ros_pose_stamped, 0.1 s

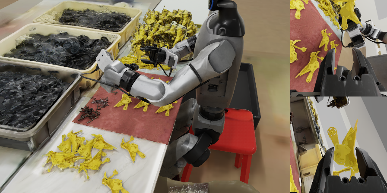R 277 -102 148, 67 67 33, -13 -33 94, 38. L 276 18 149, -19 -93 -32, -51 -18 84, 31. Camera 51 863 687, 17 -78 -60, -98 -21 0
right_pose: {position: {x: 0.2767, y: -0.1020, z: 0.1475}, orientation: {x: 0.257, y: 0.519, z: 0.773, w: 0.258}}
right_gripper: {position: 0.0381}
left_pose: {position: {x: 0.2759, y: 0.0175, z: 0.1490}, orientation: {x: 0.764, y: -0.272, z: 0.083, w: 0.579}}
left_gripper: {position: 0.0313}

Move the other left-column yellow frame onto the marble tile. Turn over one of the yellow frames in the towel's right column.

right_pose: {position: {x: 0.2759, y: -0.1014, z: 0.1507}, orientation: {x: 0.244, y: 0.506, z: 0.783, w: 0.266}}
right_gripper: {position: 0.0000}
left_pose: {position: {x: 0.2785, y: -0.0014, z: 0.1530}, orientation: {x: 0.753, y: -0.259, z: 0.065, w: 0.601}}
left_gripper: {position: 0.0303}
